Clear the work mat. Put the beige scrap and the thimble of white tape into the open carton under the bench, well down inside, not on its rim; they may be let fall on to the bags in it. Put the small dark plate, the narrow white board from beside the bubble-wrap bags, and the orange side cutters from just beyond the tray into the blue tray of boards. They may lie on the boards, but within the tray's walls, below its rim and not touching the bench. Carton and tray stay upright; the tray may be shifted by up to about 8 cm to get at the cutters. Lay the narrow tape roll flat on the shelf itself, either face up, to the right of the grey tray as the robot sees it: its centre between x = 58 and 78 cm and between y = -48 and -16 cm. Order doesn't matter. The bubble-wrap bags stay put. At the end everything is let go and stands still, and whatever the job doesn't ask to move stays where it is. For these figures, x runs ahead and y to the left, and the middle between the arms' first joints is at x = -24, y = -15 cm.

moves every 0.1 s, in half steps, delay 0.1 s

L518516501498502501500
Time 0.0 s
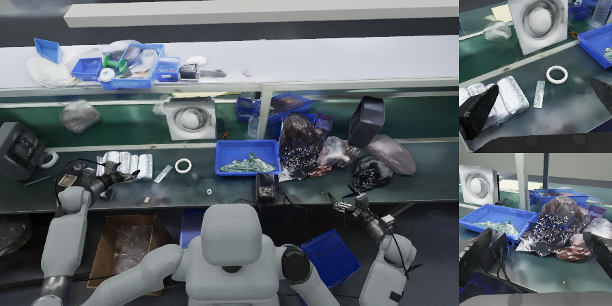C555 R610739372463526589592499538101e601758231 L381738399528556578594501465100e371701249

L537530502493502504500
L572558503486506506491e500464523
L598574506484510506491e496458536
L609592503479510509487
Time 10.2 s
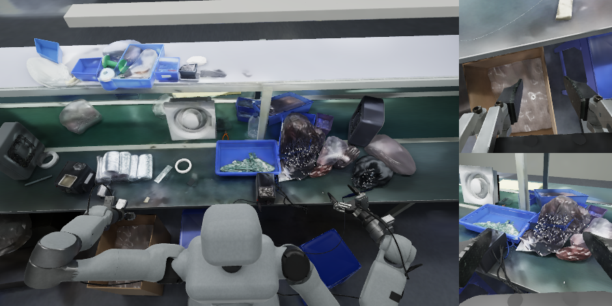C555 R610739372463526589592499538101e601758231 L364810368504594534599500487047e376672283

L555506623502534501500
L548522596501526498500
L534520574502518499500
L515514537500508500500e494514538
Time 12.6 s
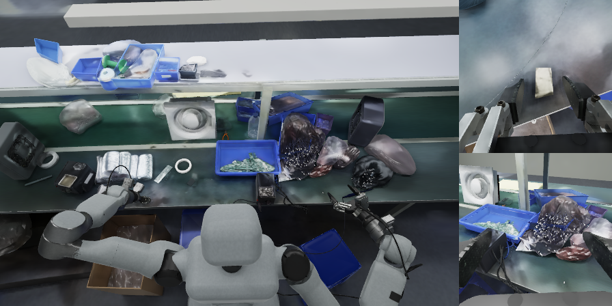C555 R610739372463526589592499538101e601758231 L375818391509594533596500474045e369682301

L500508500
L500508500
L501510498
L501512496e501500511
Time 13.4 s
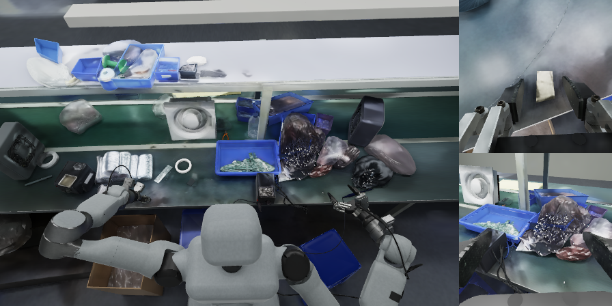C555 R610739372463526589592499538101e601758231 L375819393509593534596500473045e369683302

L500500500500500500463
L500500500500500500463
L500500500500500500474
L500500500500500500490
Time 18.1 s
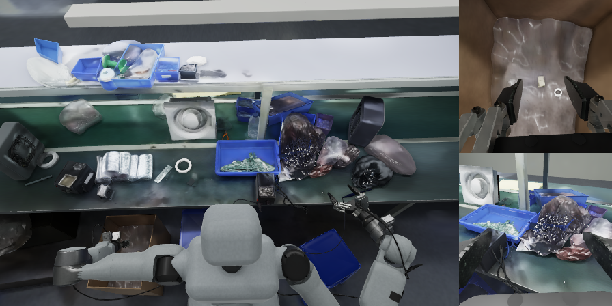C555 R610739372463526589592499538101e601758231 L334878346492594534598501522049e358723287

L546394523501516498500
L551378526501518498500
L557376526501518498500
L560376525501520498500
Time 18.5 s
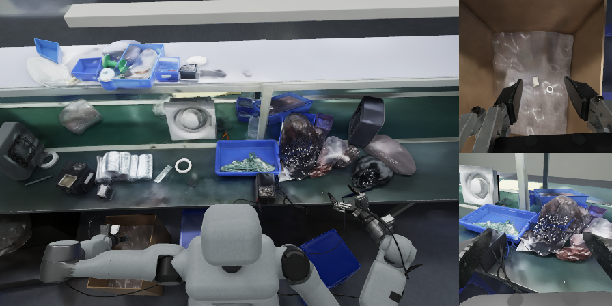C555 R610739372463526589592499538101e601758231 L340857349495594534599501512049e360704287

L558378524501520498500
L557378528502518499500
L558378530502518499500
L567384537500520500500e550424468
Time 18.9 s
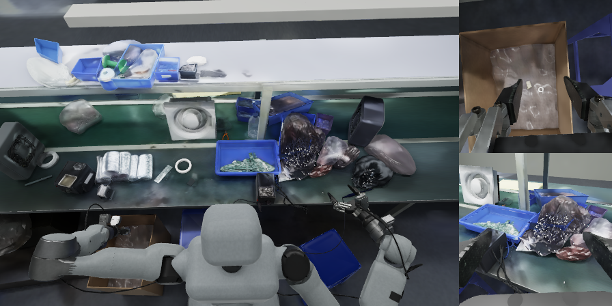C555 R610739372463526589592499538101e601758231 L350832354500594534600500500049e369683286

L573390545500522500500e547436465
L587402561502524499500
L590414566502524499500
L602436576502522499500
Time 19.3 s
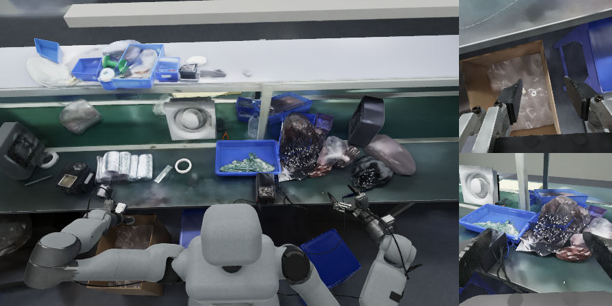C555 R610739372463526589592499538101e601758231 L364812362504594533599500485049e377671282

L604452582502520501500
L611474587502520499500
L614490590502518499500
L612504589501518498500
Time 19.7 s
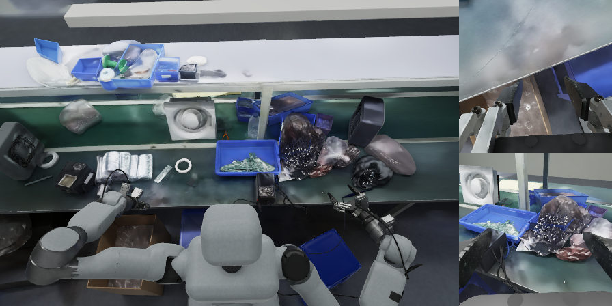C555 R610739372463526589592499538101e601758231 L383803379508594533596501473049e377671286

L612508591501518498500e490516603
L608512592502516499500e514498624
L605516587499518502500
L607516585498518499500
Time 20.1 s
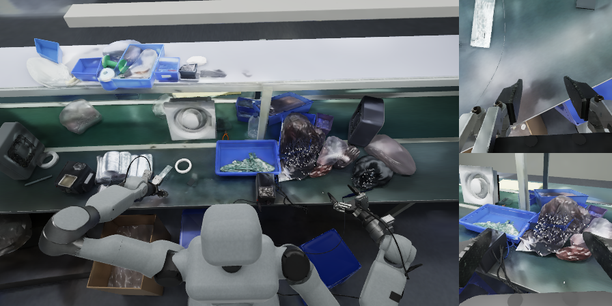C555 R610739372463526589592499538101e601758231 L405805397512594532593501463049e376674305

L604514589500518500500e560488630
L600514588502516501500e577482627
L598516583500516500500
L576514562500512500500
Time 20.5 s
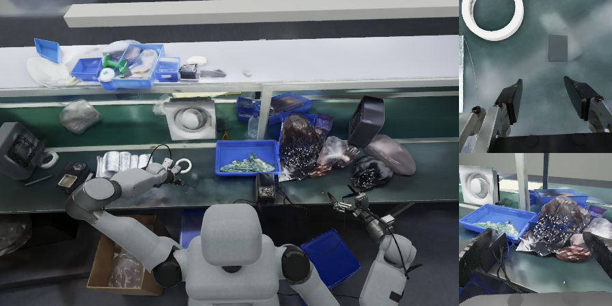C555 R610739372463526589592499538101e601758231 L425808414516594531588501453049e386673329

L555508548500508500500e552498560
L527504524e535494532
L508500510
hold
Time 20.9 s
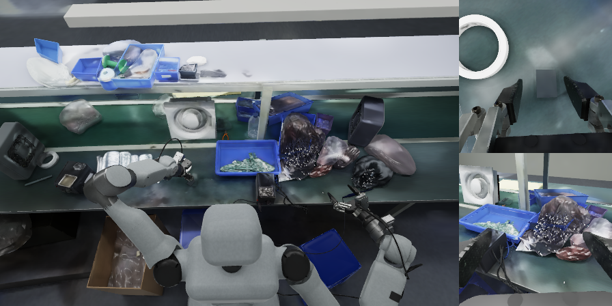C555 R610739372463526589592499538101e601758231 L434809422517594530586501449049e394674340

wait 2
L503516497500504500500
L504532495500510500500
L502538492500510500500
L502536494500508500500
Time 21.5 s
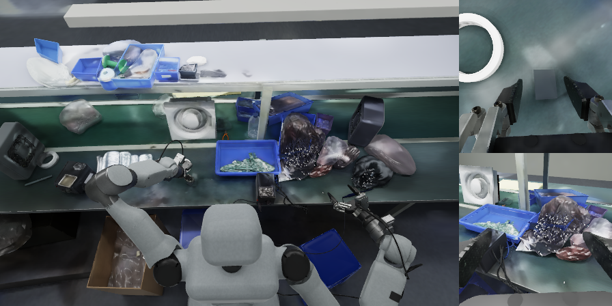C555 R610739372463526589592499538101e601758231 L435813422519594529584501445049e394675342

L501528496
L499520498
L500514500
L500510500
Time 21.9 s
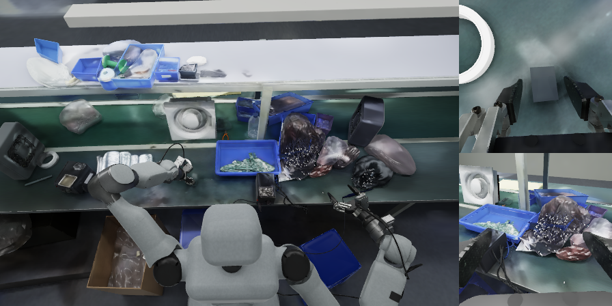C555 R610739372463526589592499538101e601758231 L435818421520594529582500443049e394678344

L500506500500500500469
L499502502500500500469
L500502500500502500478
L501502498500502500489
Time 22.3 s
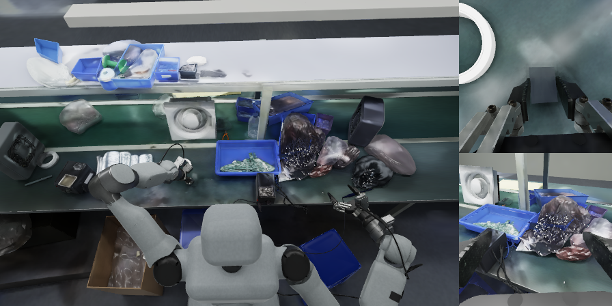C555 R610739372463526589592499538101e601758231 L435819421520594529582500443030e394679345

L501502498500500500489
L501502498500500500489
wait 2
L502476499
L504450501
L527418524
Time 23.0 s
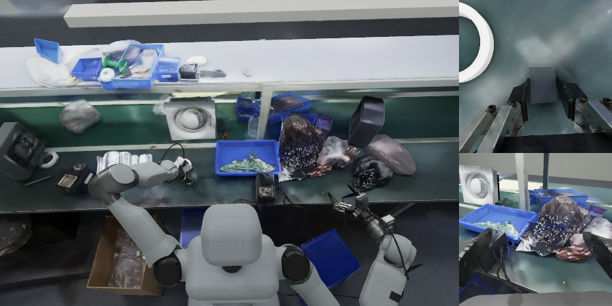C555 R610739372463526589592499538101e601758231 L435817420520594528582500443030e395677344

L548404544504498499490
L576406564507498498490
L584418571507496498490e582456520
L591436575506498500490e599464533
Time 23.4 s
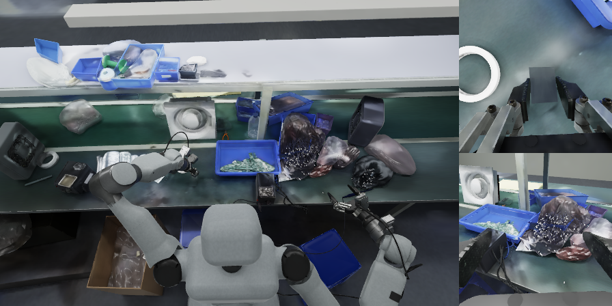C555 R610739372463526589592499538101e601758231 L446801428520594529584499445030e401671343

L593446577506498502490
L597466578504496499490
L602480580505498497490
L604492581505498497490
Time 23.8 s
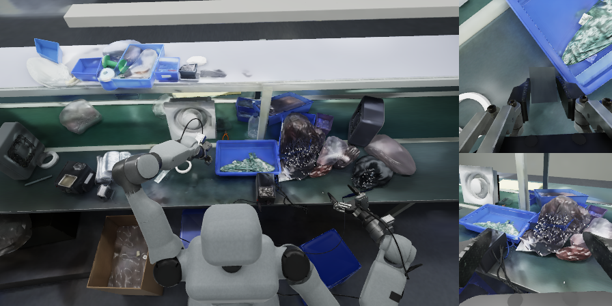C555 R610739372463526589592499538101e601758231 L465793442520593532585500447030e419668351

L604494581506496500490
L603510578504496499490
L602522576505498497490
L562562552e525578552
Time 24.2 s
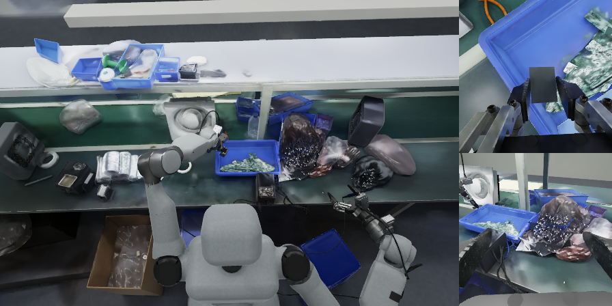C555 R610739372463526589592499538101e601758231 L486795457520592534586500449030e432676362

L532596527e499588549
L511592507
L506570500
L502540507
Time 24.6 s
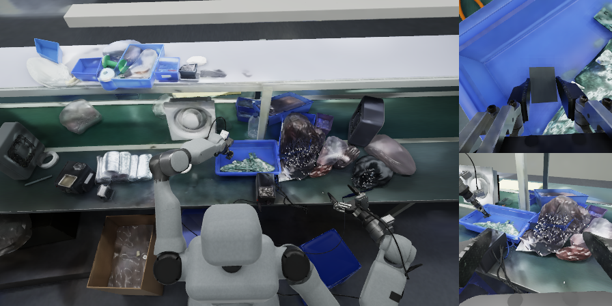C555 R610739372463526589592499538101e601758231 L492811461521591535586500450030e435690370

L501532504e482536512
L499516504502500501517e481526507
L503502503501498498517
L503494505500500500513
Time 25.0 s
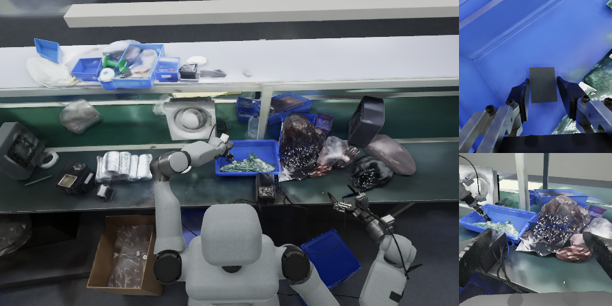C555 R610739372463526589592499538101e601758231 L492817461520591535586500450038e434696372

L503492505
L503492505
L503494503
L501496502
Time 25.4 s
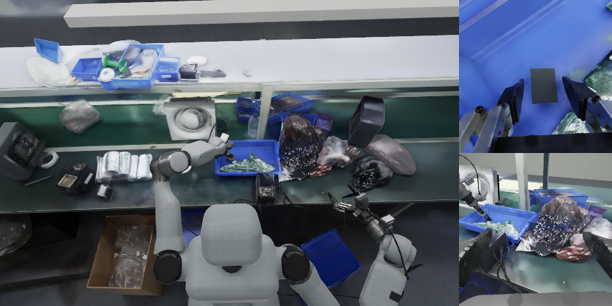C555 R610739372463526589592499538101e601758231 L492817462520591535586500450046e433695372

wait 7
L496472499
L494444498
L482404497
L467384491
L428408482
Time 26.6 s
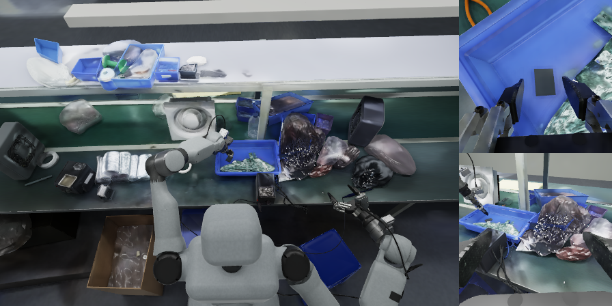C555 R610739372463526589592499538101e601758231 L489804461520592535586501449046e430688368

L395444473
L369486462500498500500
L368502460
L369514456501500498500e443468451
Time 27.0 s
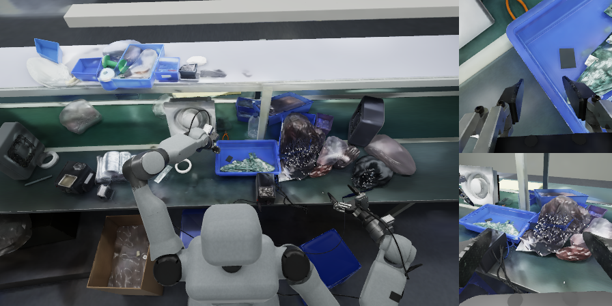C555 R610739372463526589592499538101e601758231 L469793456520591536586501449046e416678359

L369518458e455470452
L360526457
L362530460
L370534460501498498500
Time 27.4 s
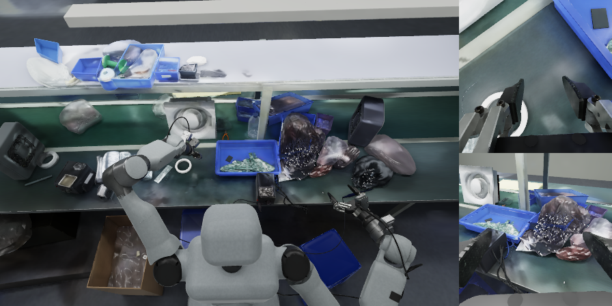C555 R610739372463526589592499538101e601758231 L443796449521590537586501448046e404675349

L371534463e453504466
L370538460501498498505e460506470
L366536461500498500505
L363536462
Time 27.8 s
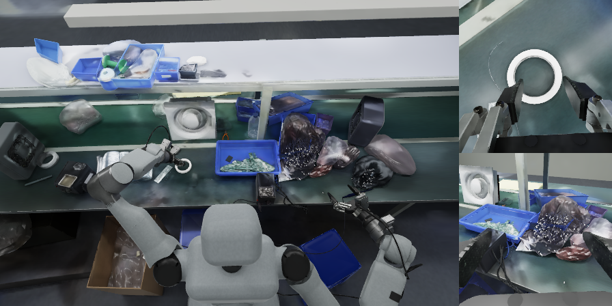C555 R610739372463526589592499538101e601758231 L418803441523590538585500448048e394677343

L370534466
L397526474
L423522479
L461512489
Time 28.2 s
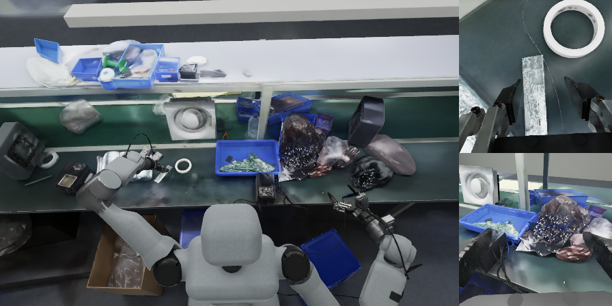C555 R610739372463526589592499538101e601758231 L396808436523590538586500449050e386681337

L483508495
L499504498
L499504498
L499504498
L499504498
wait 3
L501518498
L501534496500502500500
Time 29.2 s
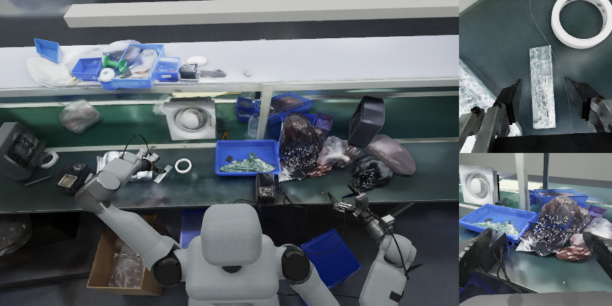C555 R610739372463526589592499538101e601758231 L392809435523590538586500449050e384682337

L502540494
L499536498
L500526500
L500520500
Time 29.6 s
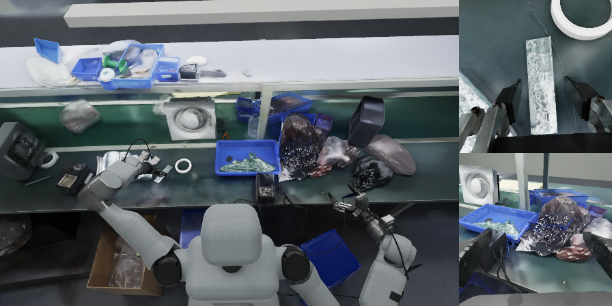C555 R610739372463526589592499538101e601758231 L392816434523590538585500448050e384685340

L499514502
L499510502
L499506502502500501462
L499502502502500501462
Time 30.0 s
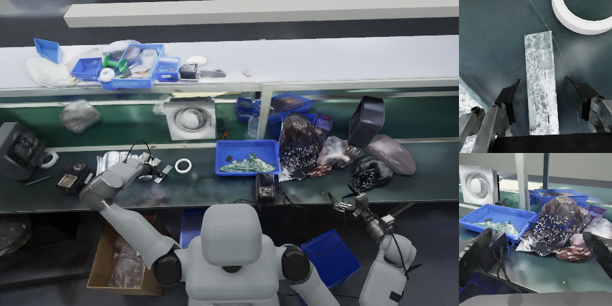C555 R610739372463526589592499538101e601758231 L392819434523590538585500448046e384687341

L500502500500500500472
L501504498500500500489
L501504498500500500489
L501502498498500499489
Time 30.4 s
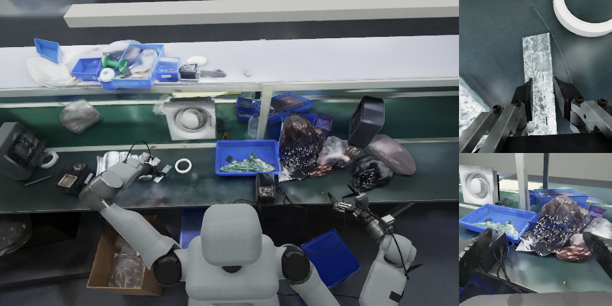C555 R610739372463526589592499538101e601758231 L392819435523589539585501448024e384687341

hold
L501504498
hold
hold
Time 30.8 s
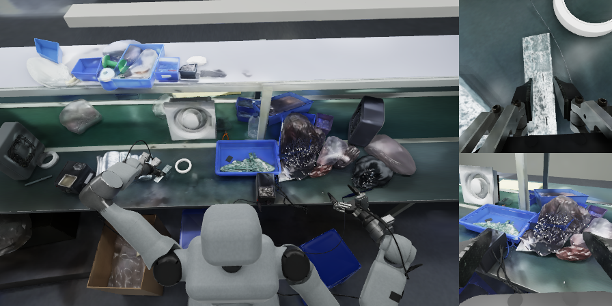C555 R610739372463526589592499538101e601758231 L392819435523589538585500448024e384687340

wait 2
L501476498
L501448498
L532418513502506501490
L561406527502512501490
L600426536502518499490
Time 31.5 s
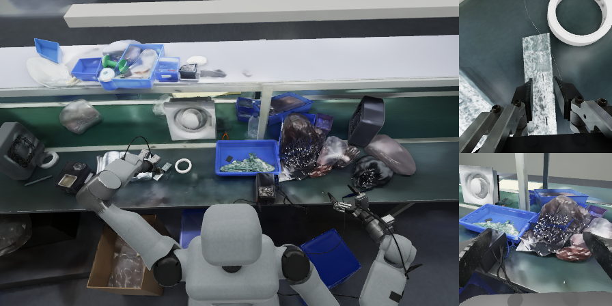C555 R610739372463526589592499538101e601758231 L396809435524590537584500446024e386682339

L617450543502520499490
L628466539500522500490
L628468539500522500490
L625466543502522499490
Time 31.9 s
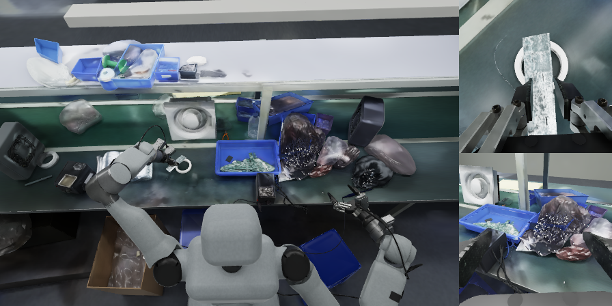C555 R610739372463526589592499538101e601758231 L418800442528590534576500435024e395677344

L625468543502522499490
L625472543500522500490
L627474543500522500490
L627480545500522500490
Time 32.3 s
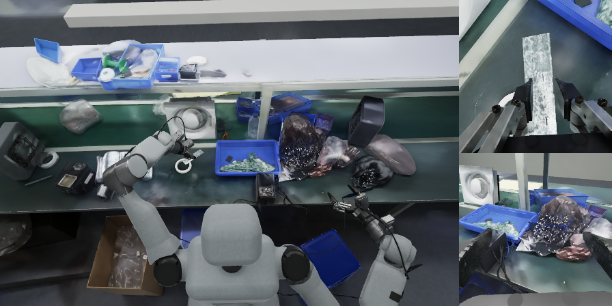C555 R610739372463526589592499538101e601758231 L443795450533590529565500424024e407677353

L627486543501520498490
L629492544502520499490
L629494544502522501490
L629496544500522500490
